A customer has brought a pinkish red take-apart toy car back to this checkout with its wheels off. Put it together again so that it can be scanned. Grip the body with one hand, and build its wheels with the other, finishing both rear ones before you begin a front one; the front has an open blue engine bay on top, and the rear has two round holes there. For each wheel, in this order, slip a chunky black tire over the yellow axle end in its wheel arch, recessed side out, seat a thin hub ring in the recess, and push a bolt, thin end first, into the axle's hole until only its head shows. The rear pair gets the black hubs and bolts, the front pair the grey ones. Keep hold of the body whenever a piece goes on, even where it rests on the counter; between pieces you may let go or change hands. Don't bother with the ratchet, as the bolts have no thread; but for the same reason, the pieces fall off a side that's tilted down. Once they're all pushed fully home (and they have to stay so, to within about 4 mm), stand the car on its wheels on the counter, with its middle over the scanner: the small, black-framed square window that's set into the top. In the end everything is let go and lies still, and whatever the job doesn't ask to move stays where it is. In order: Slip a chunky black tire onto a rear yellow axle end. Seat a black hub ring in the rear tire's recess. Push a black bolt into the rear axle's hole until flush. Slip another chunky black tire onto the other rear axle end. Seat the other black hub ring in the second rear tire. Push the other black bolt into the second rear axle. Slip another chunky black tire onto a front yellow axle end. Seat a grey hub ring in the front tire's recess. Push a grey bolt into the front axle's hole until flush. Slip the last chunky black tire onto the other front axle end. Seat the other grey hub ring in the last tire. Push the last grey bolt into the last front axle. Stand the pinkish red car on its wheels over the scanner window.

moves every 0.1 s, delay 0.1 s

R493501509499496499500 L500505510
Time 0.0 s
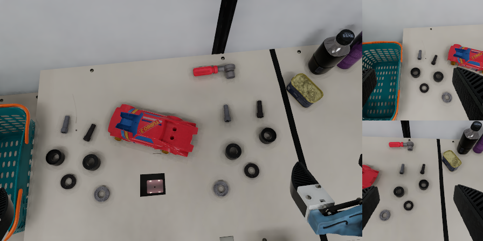C570 R560604268492566575599497513096 L420601254492562578600503507096

R485502518498491497500 L501511520501501500500
R471506533497484495500 L503524536503502500493
R460506544498479494500 L504533549505503500493
R453507550500476494500 L507540553506503499491
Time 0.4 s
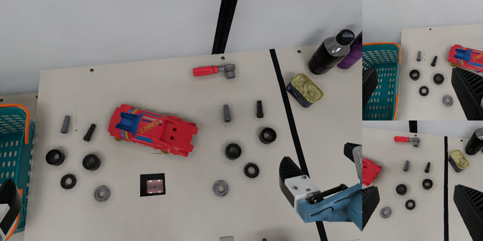C570 R553608276486571569596493527096 L420608262494561579600504505090

R450508550500476494500 L509541553507503499495
R447511547500476495500 L512543548507504499492
R446513544500476495500 L513545543508505499494
R445518540501477495500 L516549535508505499491
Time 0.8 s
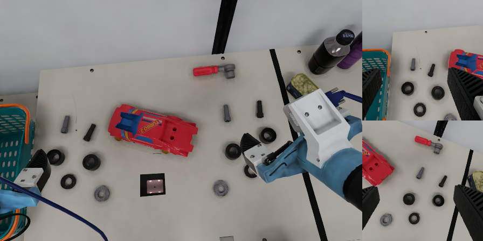C570 R537616291474577559585489552096 L423625278497559581600503501080

R444519536501478496500 L519550529508506499494
R443522532502479497500 L522550521509507498491
R442524530501479497500 L522550514509507498493
R442527526502480497500 L521550507508506498490
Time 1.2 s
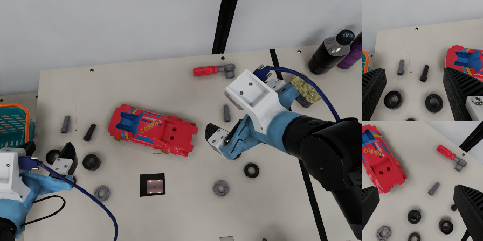C570 R520626300465580549568486572096 L429644284504554584600502494069

R442529523502480497500 L520548503508506497493
R443531518502481498500 L517545498508505497495
R443533516502482498500 L516542495508505497500
R445534512502483498500 L511532497506504498500
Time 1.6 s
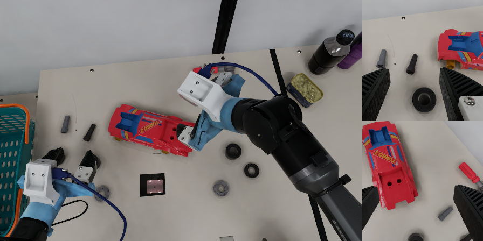C570 R502640305459583538550485585096 L435663283510550586599501488061

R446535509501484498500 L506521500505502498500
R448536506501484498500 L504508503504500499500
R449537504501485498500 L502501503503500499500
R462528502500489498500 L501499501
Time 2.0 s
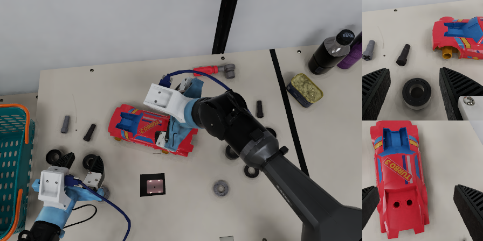C570 R486655306457586528533485593096 L436668283513547587599500486061

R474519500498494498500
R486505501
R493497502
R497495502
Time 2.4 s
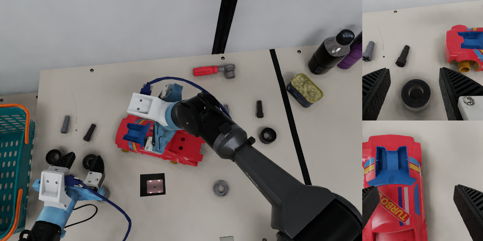C570 R480661306458587524527486595096 L436668283513546588599500486061

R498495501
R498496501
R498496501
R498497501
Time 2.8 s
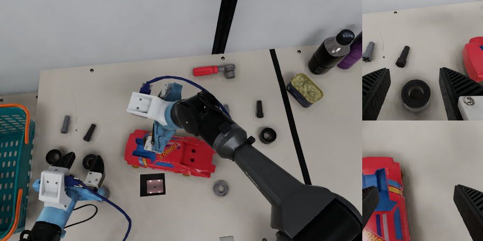C570 R480660306458587525527486595096 L436668283513546588599500486061

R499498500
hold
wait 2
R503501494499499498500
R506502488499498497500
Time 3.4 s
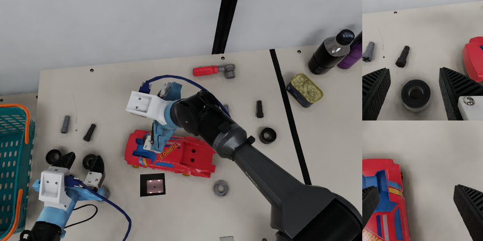C570 R480660306458587524527487595096 L436668283513546588599500486061

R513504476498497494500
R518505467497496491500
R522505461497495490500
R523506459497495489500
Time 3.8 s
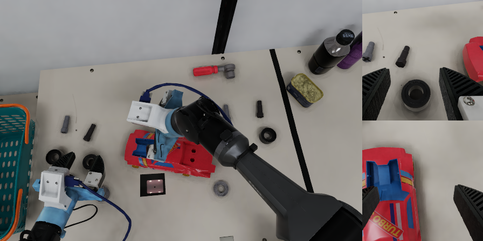C570 R483661297463591520522487597096 L436668283513546588599500486061

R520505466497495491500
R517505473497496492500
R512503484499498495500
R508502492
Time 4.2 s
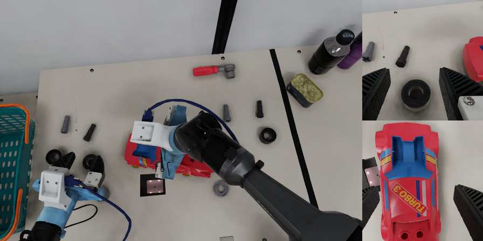C570 R488662288470594516516489598096 L436668283513546588599500486061

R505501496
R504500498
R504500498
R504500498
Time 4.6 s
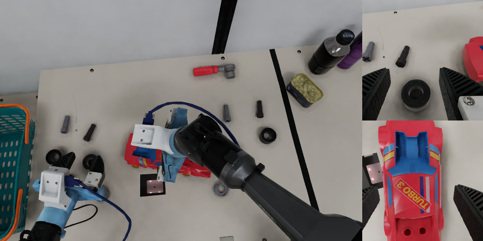C570 R489662287471594516516488598096 L436668283513546588599500486061

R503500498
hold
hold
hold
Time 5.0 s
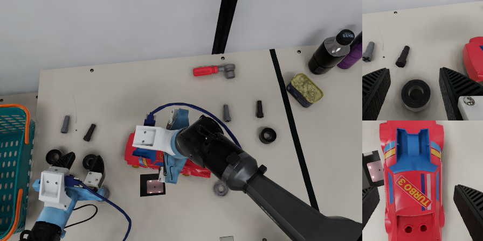C570 R489662287471594516516488598096 L436668283513546588599500486061

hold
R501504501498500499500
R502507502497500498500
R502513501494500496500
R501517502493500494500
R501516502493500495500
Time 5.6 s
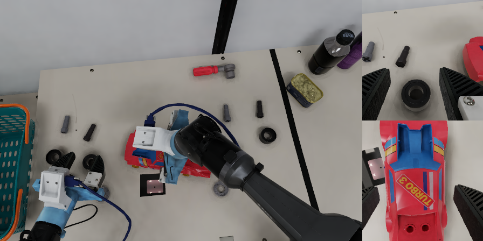C570 R490665286475596512515492598096 L436668283513546588599500486061

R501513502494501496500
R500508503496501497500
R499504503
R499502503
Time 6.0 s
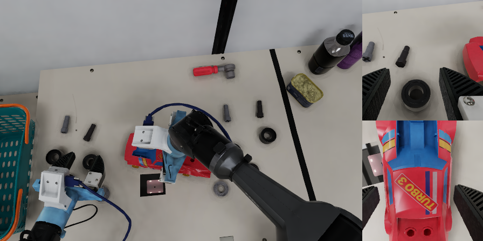C570 R490668286479597507515496599096 L436668283513546588599500486061

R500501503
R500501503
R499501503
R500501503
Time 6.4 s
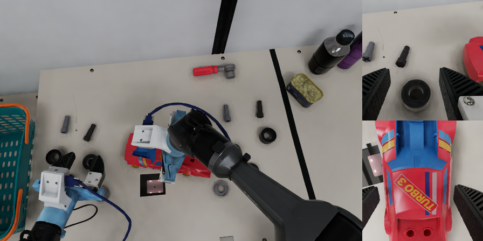C570 R490668286479598507515496599096 L436668283513546588599500486061

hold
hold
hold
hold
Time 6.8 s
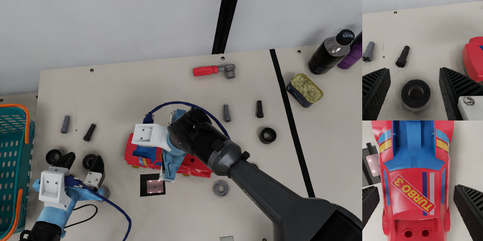C570 R490669287479598507516496599096 L436668283513546588599500486061

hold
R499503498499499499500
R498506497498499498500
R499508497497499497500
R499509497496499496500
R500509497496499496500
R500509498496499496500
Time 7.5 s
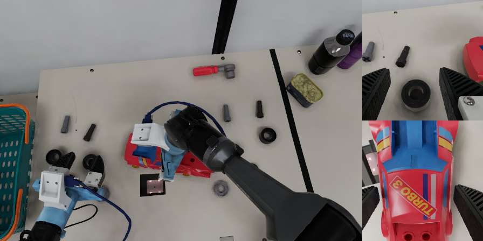C570 R490671287483599503515500599096 L436668283513546588599500486061

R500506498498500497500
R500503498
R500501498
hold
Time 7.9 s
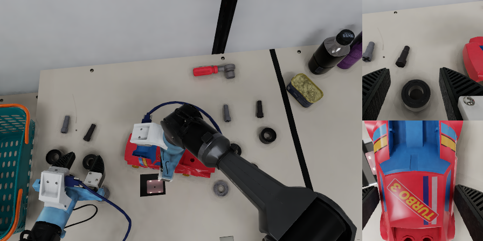C570 R490673287485599501516502599096 L436668283513546588599500486061

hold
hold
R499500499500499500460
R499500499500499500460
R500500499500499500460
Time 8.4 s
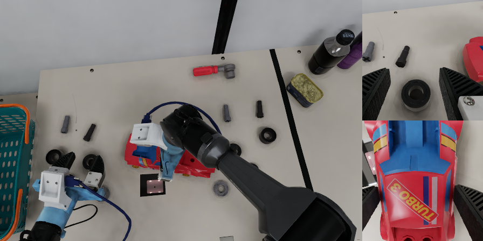C570 R490673287485599501516501599095 L436668283513546588599500486061

R500500499500500500460
R499500499500500500460
R499493500501500501490
R499486501502500502490
R500476503503501505490
R500466506504502507490
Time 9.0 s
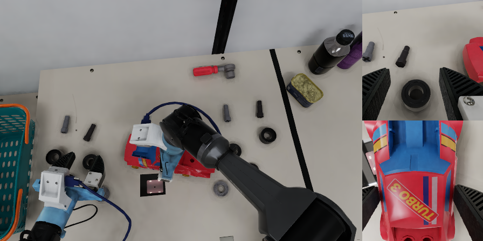C570 R490672286485599501515501599095 L436668283513546588599500486061

R501457513505505510490
R501452518504509512490
R502449523504512515490
R502448525504514516490
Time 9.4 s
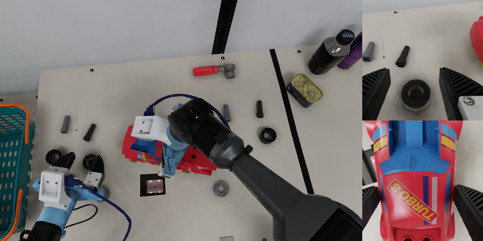C570 R491661290477597506521499598095 L436668283513546588599500486061

R503448527505516516490
R503448529506517517490
R503448530507518517490
R503447531507518517490
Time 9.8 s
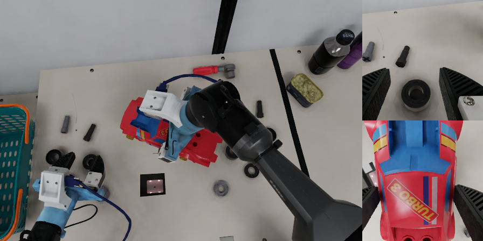C570 R493648297466593514538500593095 L436668283513546588599500486061

R502445533509518518490
R502443533510518518490
R501449528510514516490
R500454523509511513490
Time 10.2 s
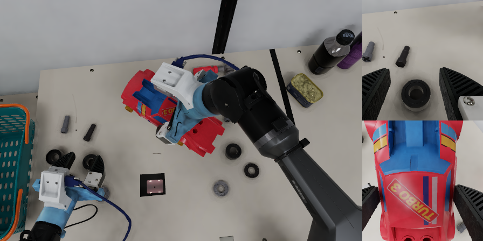C570 R494636306457587526553501585095 L436668283513546588599500486061

R499466516507507510490
R498474511505505507490
R498480508505503506490
R498481508505503506490
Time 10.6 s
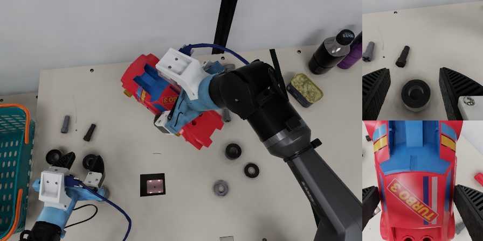C570 R494632308455584530557502582095 L436668283513546588599500486061

R498483507505502505490
R498483507504502505490
R499485506504502504490
R499489504503501503490
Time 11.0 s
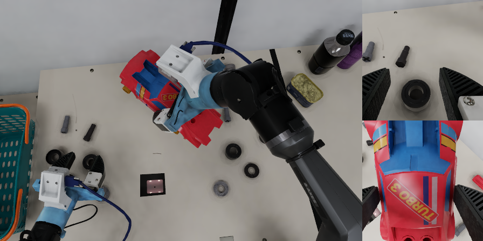C570 R494629309453582532558501582095 L436668283513546588599500486061

R499493503
R500497502
R500500501
hold
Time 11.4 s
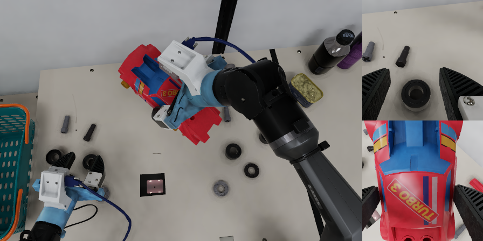C570 R494628310452581534559501581095 L436668283513546588599500486061

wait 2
L500508500
L500517500
L500522500
L500522500
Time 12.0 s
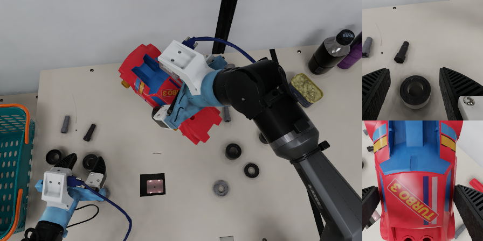C570 R494628310452581534559501581095 L436673283513547587599500486061

L500512501
L499503501
hold
hold
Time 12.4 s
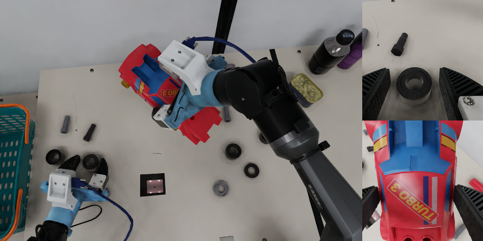C570 R494628310452581534559501581095 L436677283513546588599499486061

hold
hold
L500505500
L500510500
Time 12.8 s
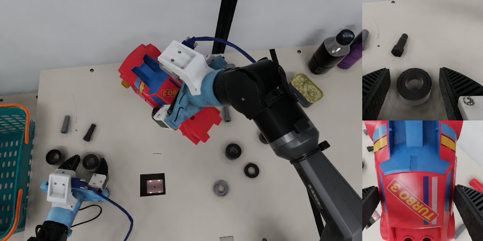C570 R494628310452581534558501581095 L437677283513546588599500486061

L500510500
L500508500
L500503500
hold
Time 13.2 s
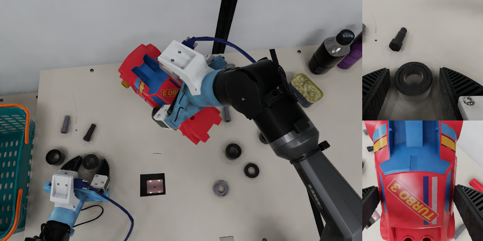C570 R494628310452581534558501581095 L437680283513546588599500486061

L500500500500500500469
L500500500500500500469
L500500500500500500482
L500500500500500500486
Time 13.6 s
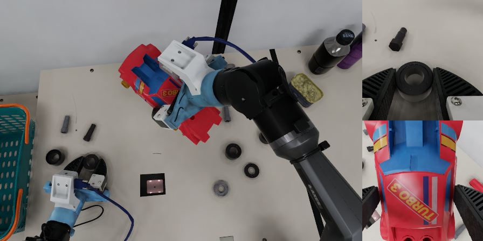C570 R494628310452581534558501581095 L437680283513546588599500486044

L500500500500500500486
L500500500500500500486
L500495499494500501490
L500489499488500501490
L499490499479499503490
L500494499473500504490
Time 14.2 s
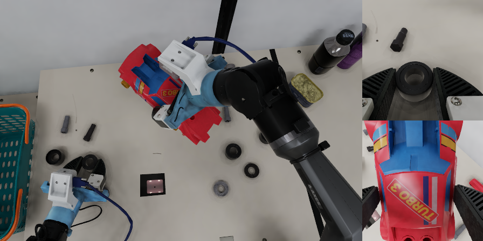C570 R494628310452581534558501581095 L436677282512554583599500486044

L500498496468500504490
L499500494465499505490
L498499493465499505490
L499497492464500505490
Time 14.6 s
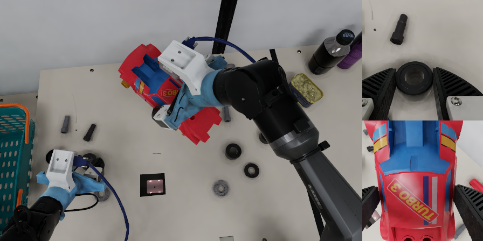C570 R494628310452581534558501581095 L435676282507581559599501487044

L500498492464500504490
L500499491464500505490
L499499490465500505490
L499498490467500505490
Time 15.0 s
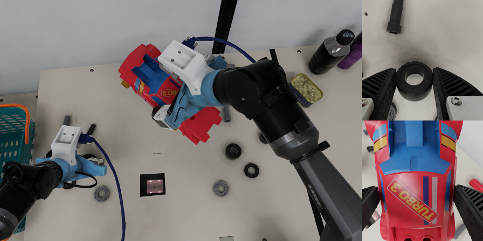C570 R494628310452581534558501581095 L436676281503597524599500486044

L498498491472500504490
L498499492478500503490
L498500493484500503490
L498501494488500502490
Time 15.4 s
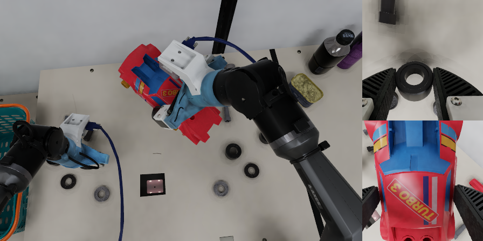C570 R494628310452581534558501581095 L436677280500600499599500486044

L499501496492499502490
L499501496494500501490
L499500497496500501490
L498500497497499501490
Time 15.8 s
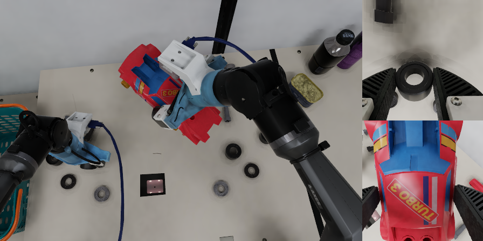C570 R494628310452581534558501581095 L436678280500600494599500486044

L498499497
L498499497
L499500497498500501514
L499499497
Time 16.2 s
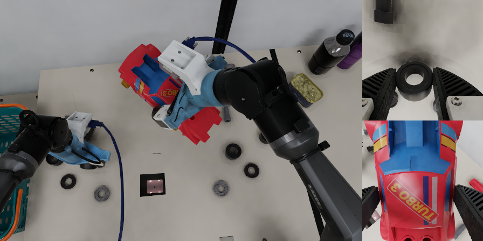C570 R494628310452581534558501581095 L436678280500600493599500486046

L499499497
L499497498499499500491
L499497500500499500490
L500497501500500500494
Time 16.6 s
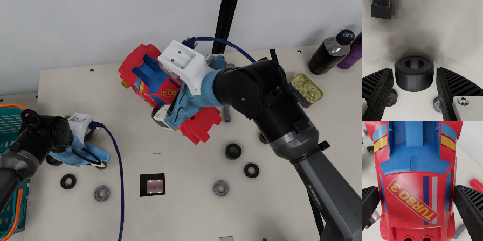C570 R494628310452581534558501581095 L435678279499600491599500487048

L500498501
hold
hold
L500500500500500500513
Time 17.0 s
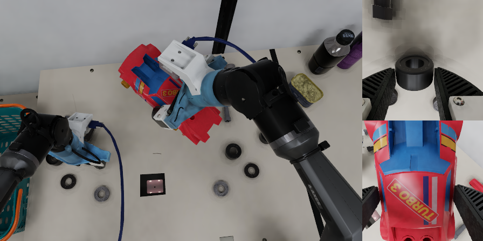C570 R494628310452581534558501581095 L435678279499600491599500487048

L500500500500500500512
L500500500500500500507
hold
hold
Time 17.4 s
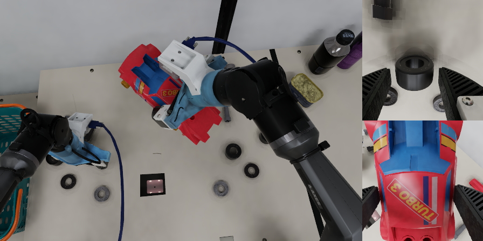C570 R494628310452581534558501581095 L435678279499600491599500487059

hold
L500499501506500499500
L500499501512500498500
L500499502522500497500
L501499504530500496500
L501498506534500495500
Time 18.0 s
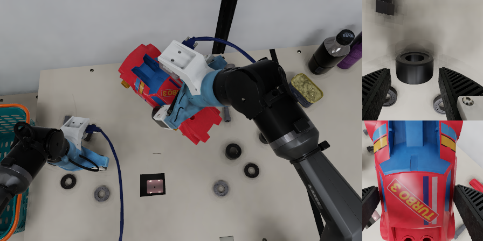C570 R494628310452581534558501581095 L435677278501600508599500487059

L501497507536500495500
L501497508537500495500
L501497508537500495500
L502497508537500494500
